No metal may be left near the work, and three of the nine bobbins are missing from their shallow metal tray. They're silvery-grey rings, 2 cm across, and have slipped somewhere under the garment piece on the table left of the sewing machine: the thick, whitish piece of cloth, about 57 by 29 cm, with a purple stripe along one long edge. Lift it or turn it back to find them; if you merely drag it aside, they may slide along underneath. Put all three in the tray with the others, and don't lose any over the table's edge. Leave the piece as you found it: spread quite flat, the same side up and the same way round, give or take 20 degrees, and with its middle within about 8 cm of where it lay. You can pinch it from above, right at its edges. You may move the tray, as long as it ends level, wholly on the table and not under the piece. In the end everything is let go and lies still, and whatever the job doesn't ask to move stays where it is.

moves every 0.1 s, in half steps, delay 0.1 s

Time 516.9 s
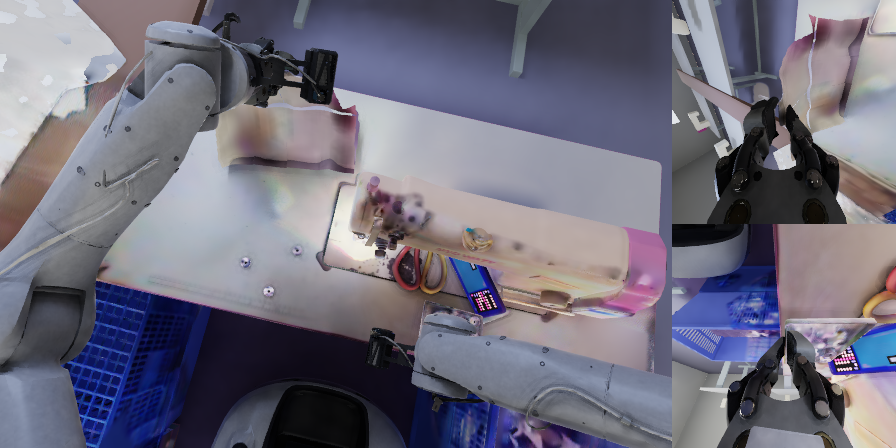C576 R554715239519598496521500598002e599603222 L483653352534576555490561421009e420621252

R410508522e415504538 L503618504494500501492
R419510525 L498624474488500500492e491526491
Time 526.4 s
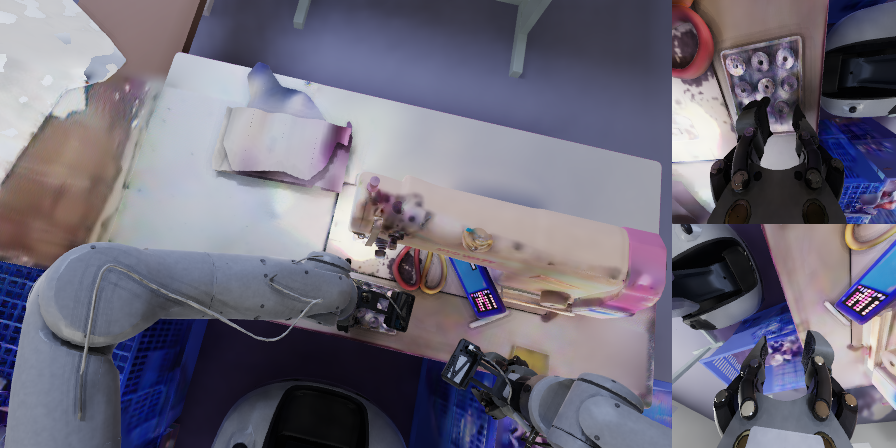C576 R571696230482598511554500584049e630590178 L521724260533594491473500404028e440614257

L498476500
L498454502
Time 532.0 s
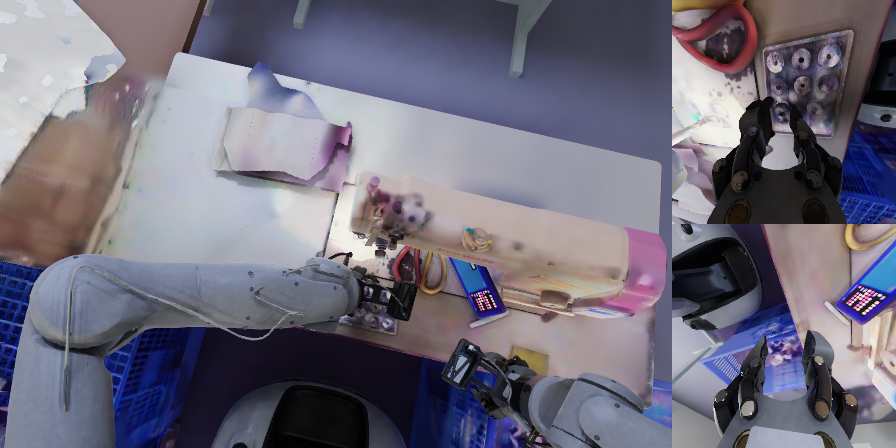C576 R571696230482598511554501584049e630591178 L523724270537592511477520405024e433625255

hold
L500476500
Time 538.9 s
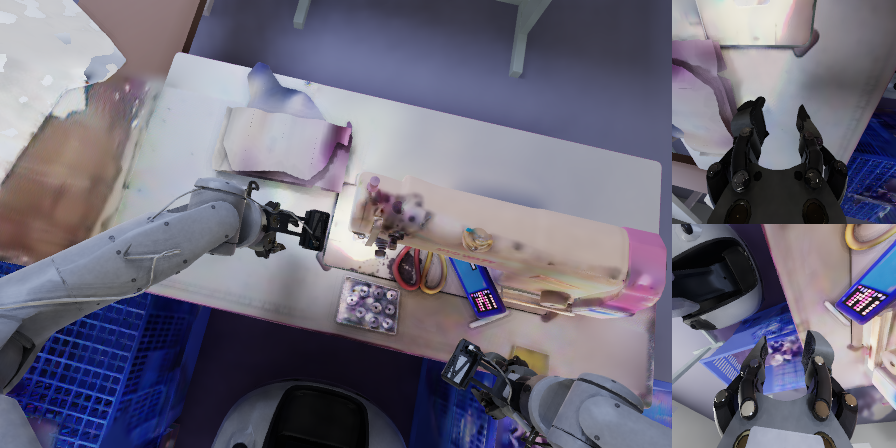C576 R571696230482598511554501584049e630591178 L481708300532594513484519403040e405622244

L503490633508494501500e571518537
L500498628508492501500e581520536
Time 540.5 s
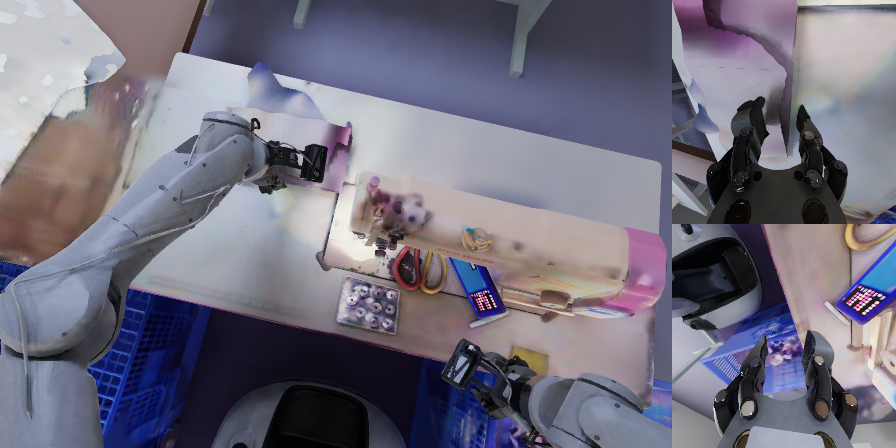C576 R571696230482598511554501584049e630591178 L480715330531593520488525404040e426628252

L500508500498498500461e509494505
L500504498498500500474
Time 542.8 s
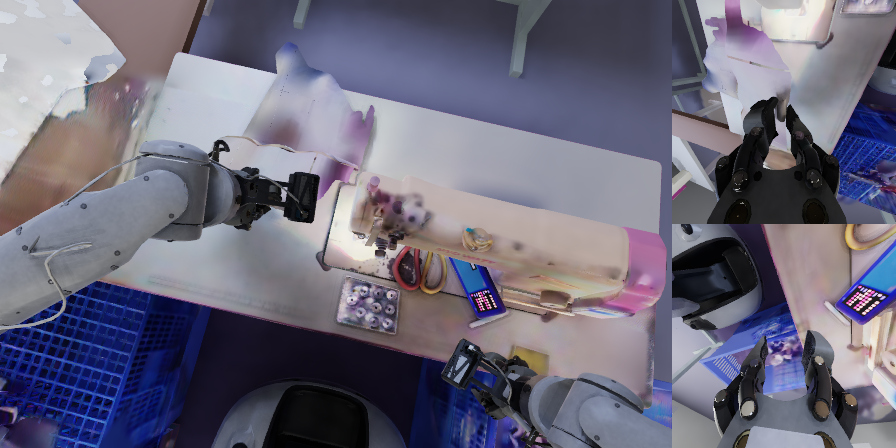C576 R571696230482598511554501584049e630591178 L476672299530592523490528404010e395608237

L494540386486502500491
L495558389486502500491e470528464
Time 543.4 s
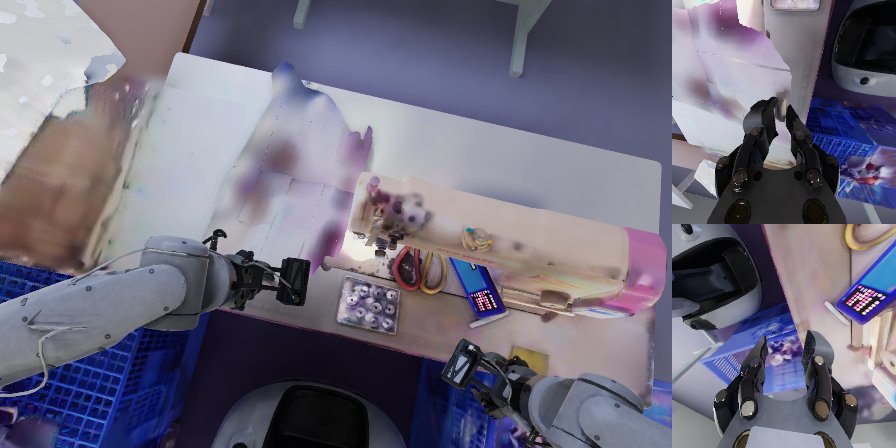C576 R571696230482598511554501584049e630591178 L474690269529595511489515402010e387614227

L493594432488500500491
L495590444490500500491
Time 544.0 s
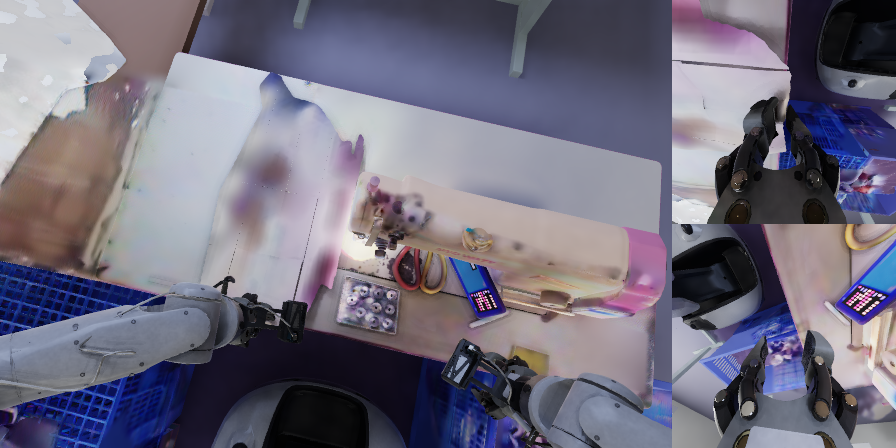C576 R571696230482598511554501584049e630591178 L472717254528596504488507401010e388623226

L504520501
L502506502
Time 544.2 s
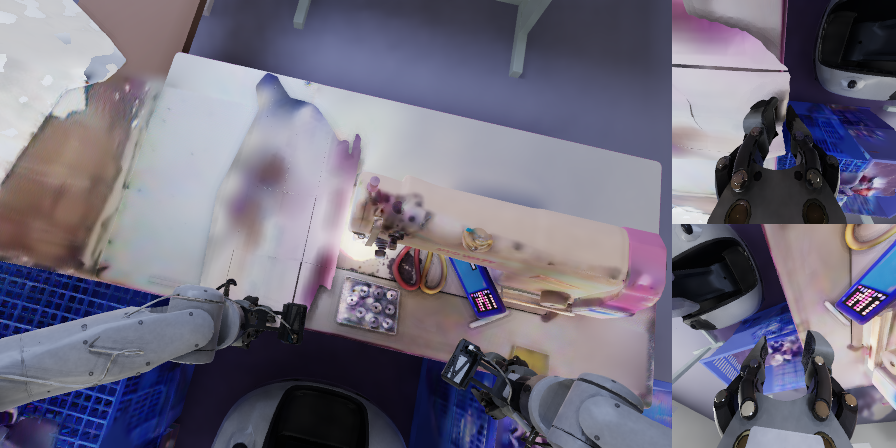C576 R571696230482598511554501584049e630591178 L472721254528596503488506401010e388625227

hold
hold
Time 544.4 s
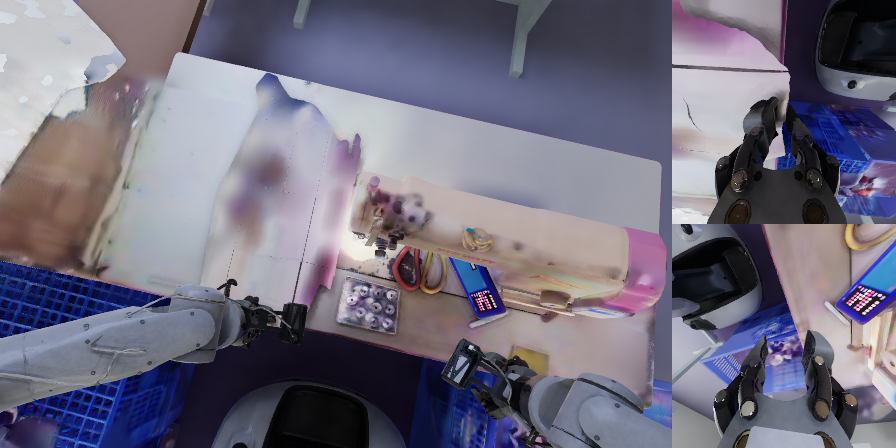C576 R571696230482598511554501584049e630591178 L472721254528596503488506401010e388625227

L502498502502500500521
L502498502502500500521
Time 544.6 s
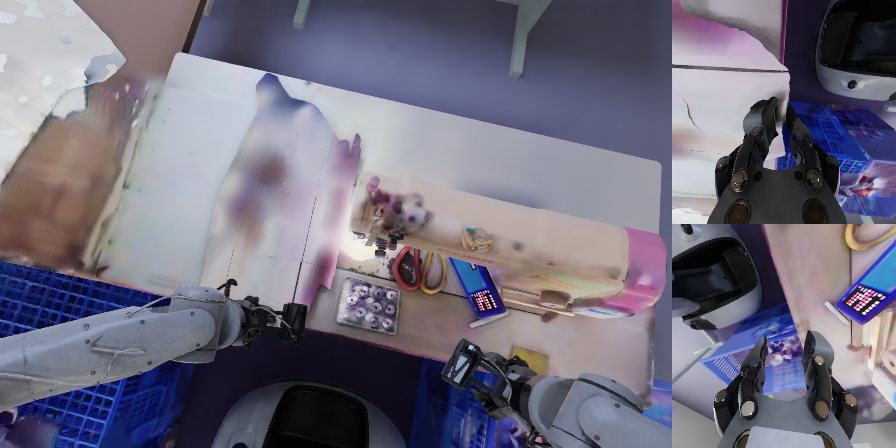C576 R571696230482598511554501584049e630591178 L472721254528596503488507401011e388625227

L502496500500500500517
hold
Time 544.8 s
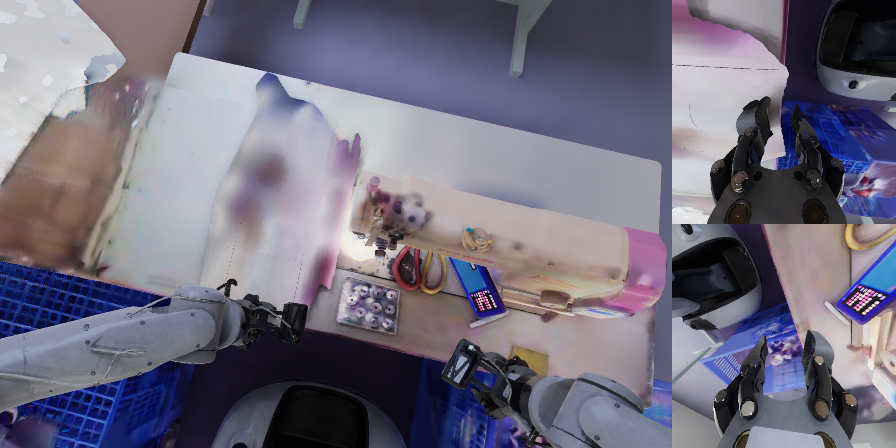C576 R571696230482598511554501584049e630591178 L472721254528596503488507401028e388625227

L502472500
L502448502
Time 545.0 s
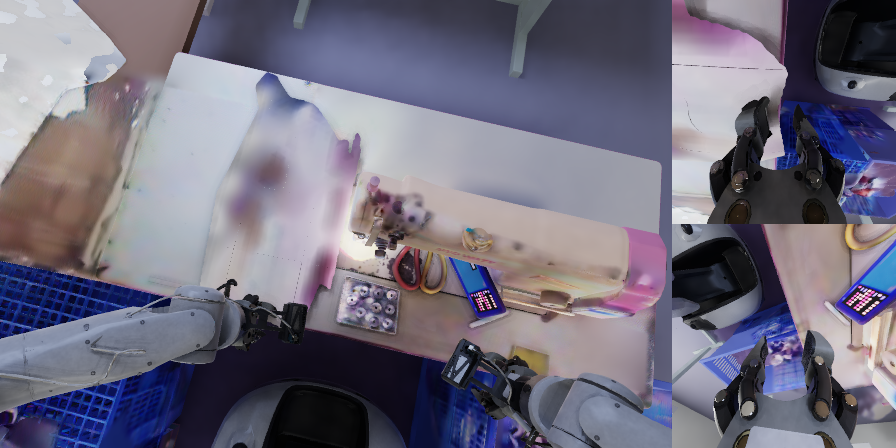C576 R571696230482598511554501584049e630591178 L472721253528596503489506401030e388625227

L483422505502500498510
L462410504502500498510
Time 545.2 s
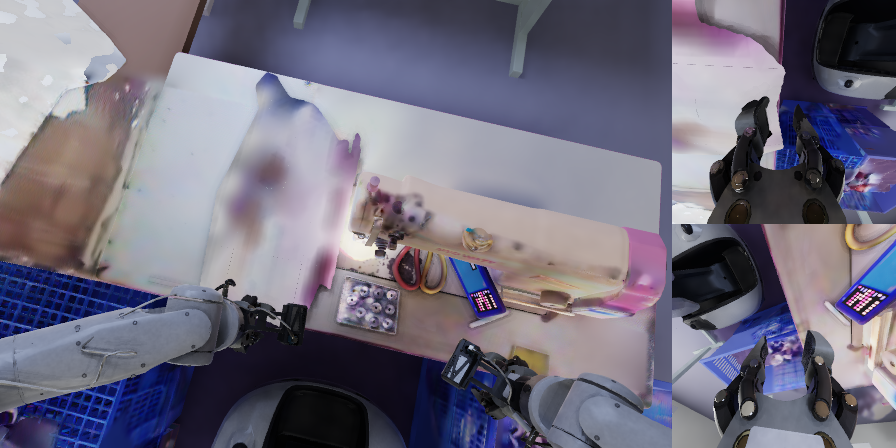C576 R571696230482598511554501584049e630591178 L471715253528596502488505401032e386622225

L434418502504500499526
L417428499504500499521
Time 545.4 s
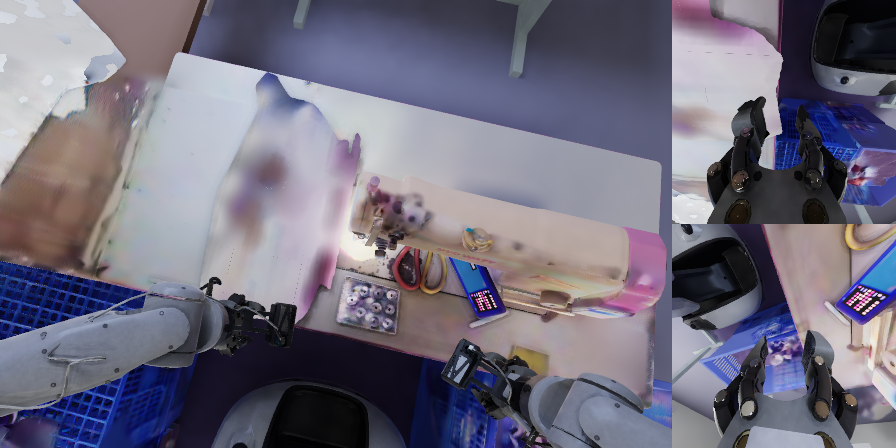C576 R571696230482598511554501584049e630591178 L466706252529596501488505401042e382617219

L425446498504498499523
L443456501504498499513
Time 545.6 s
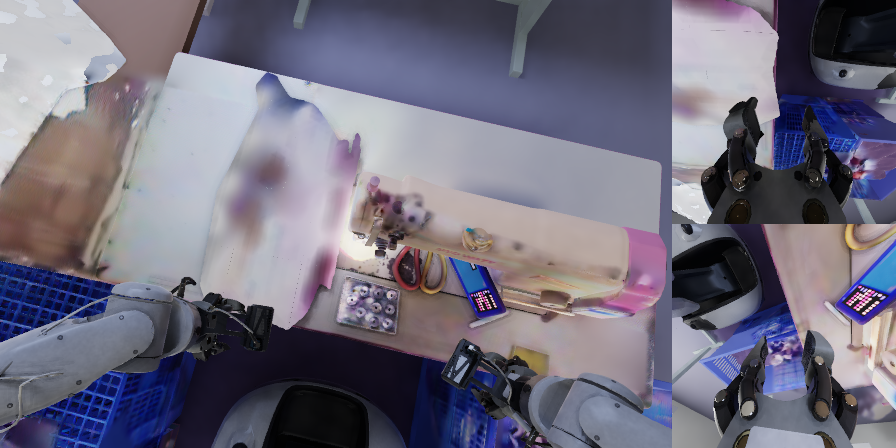C576 R571696230482598511554501584049e630591178 L458700251529596502488505401060e378612211

L472474502502500502508
L493490505
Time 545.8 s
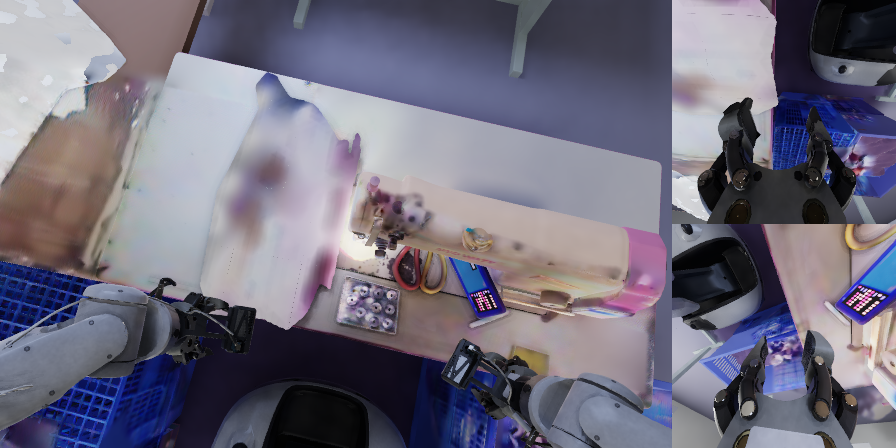C576 R571696230482598511554501584049e630591178 L453697251528596502488506401069e376609205

L503496504
L502496502
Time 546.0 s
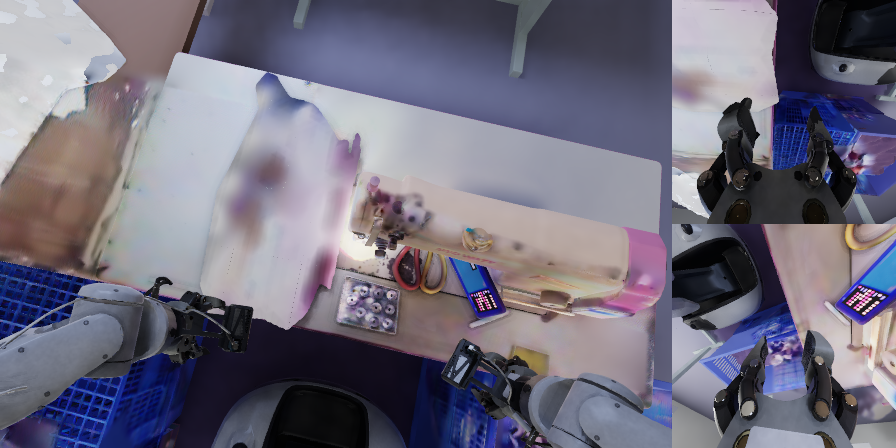C576 R571696230482598511554501584049e630591178 L452696251528596503488506401070e376608204

L502496502
L501496504
L501498504
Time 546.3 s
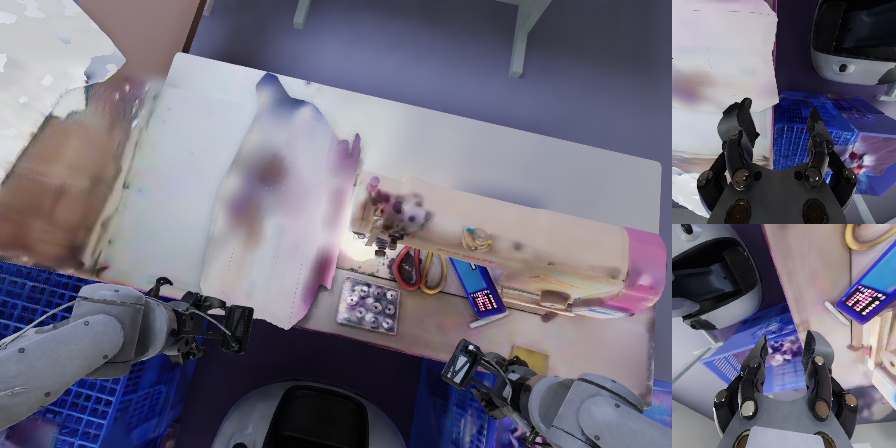C576 R571696230482598511554501584049e630591178 L452696251528596503488506401070e376608204

hold
hold
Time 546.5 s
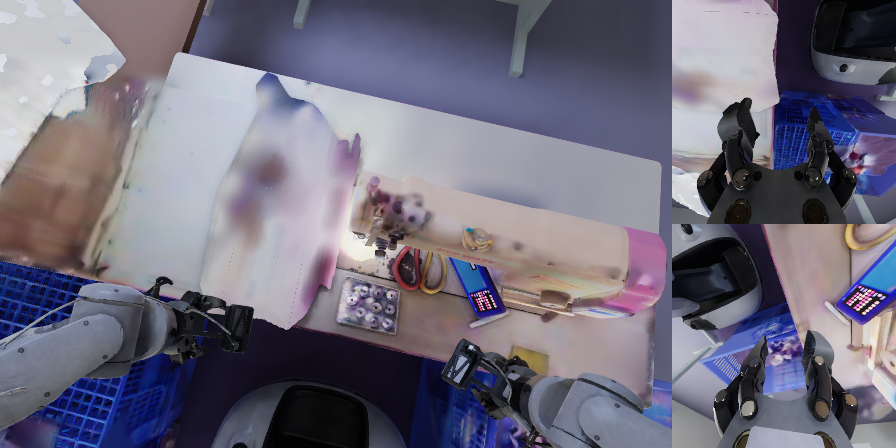C576 R571696230482598511554501584049e630591178 L452696251528596503488506401070e376608204

hold
hold
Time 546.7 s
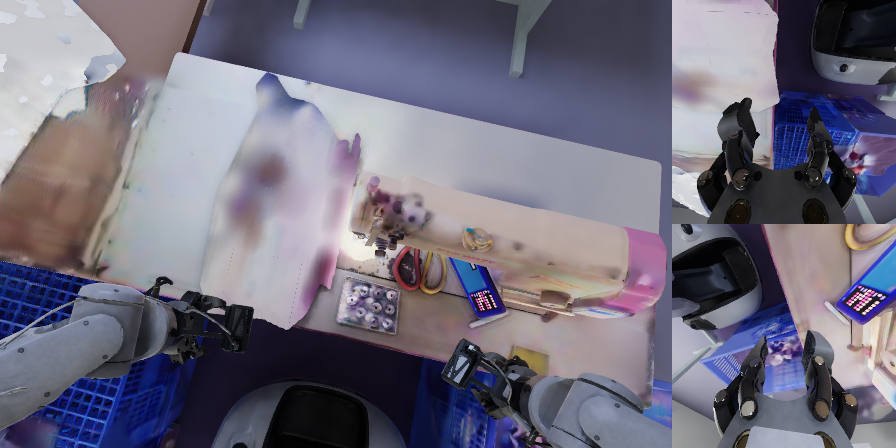C576 R571696230482598511554501584049e630591178 L452696251528596503488507401070e376608204

hold
hold
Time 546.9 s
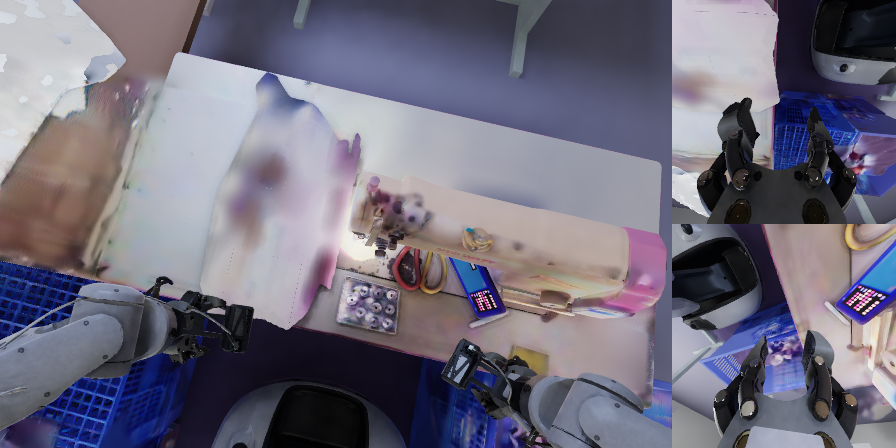C576 R571696230482598511554501584049e630591178 L452696251528596503488507401070e376608204

hold
hold
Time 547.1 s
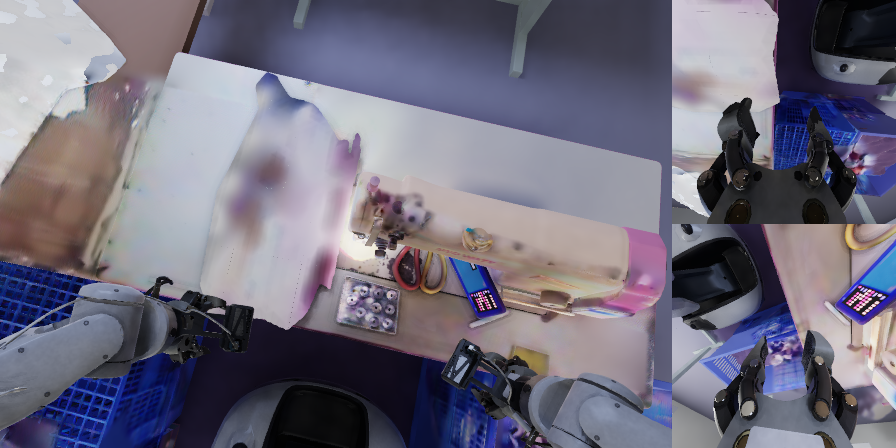C576 R571696230482598511554501584049e630591178 L452696251528596503488507401070e376608205

hold
hold
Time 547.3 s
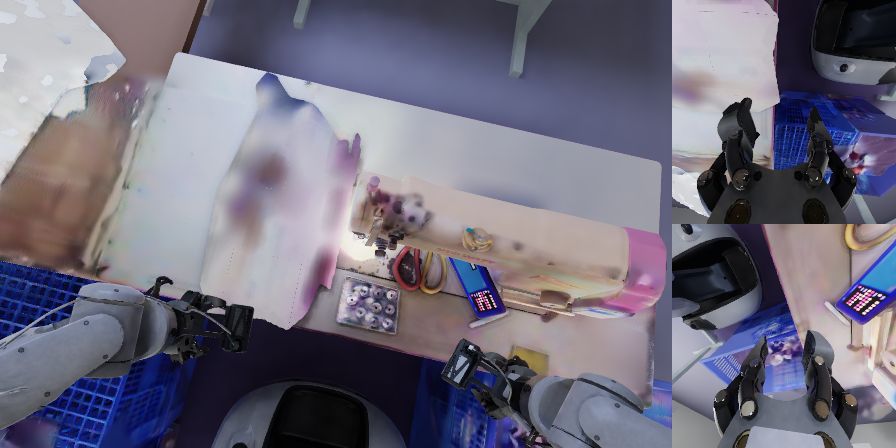C576 R571696230482598511554501584049e630591178 L452696251528596503488507401070e376608205

hold
hold
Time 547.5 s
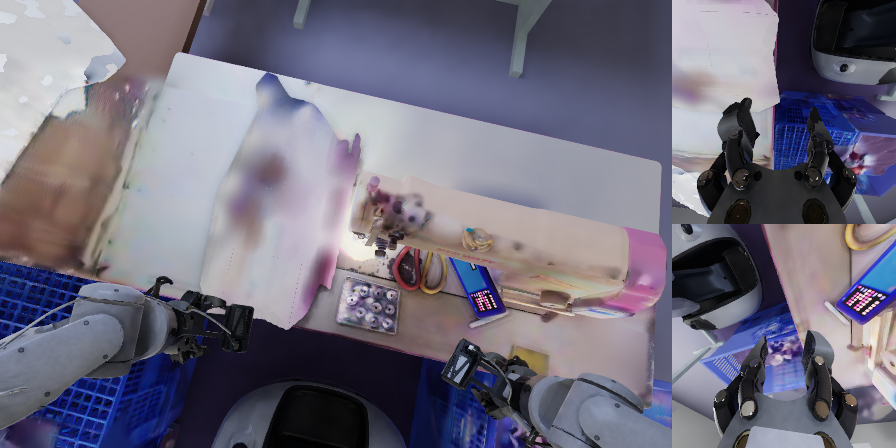C576 R571696230482598511554501584049e630591178 L452696251528596503488507401070e376608205

done
